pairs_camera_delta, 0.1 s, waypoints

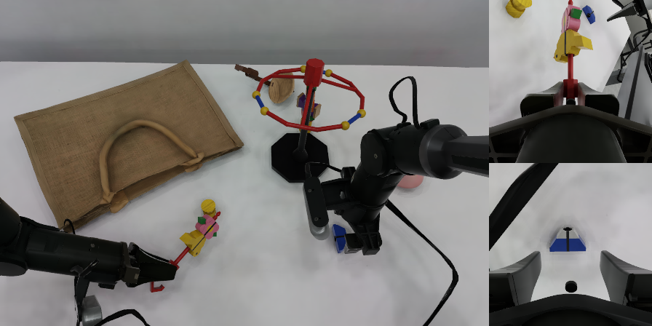R 172 110 684, -5 57 82, 10 82 -56, 66. L -126 171 643, 86 27 44, 45 3 -89, 17. Camera 698, -2 -54 -84

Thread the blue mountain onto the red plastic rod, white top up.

R: position x=-2 y=+7 z=+15 rotation rx=+1.5 ry=-0.2 rz=+0.8 grip=-1 | L: position x=+0 y=+0 z=-1 rotation rx=-0.4 ry=+0.0 rz=+0.0 grip=-17
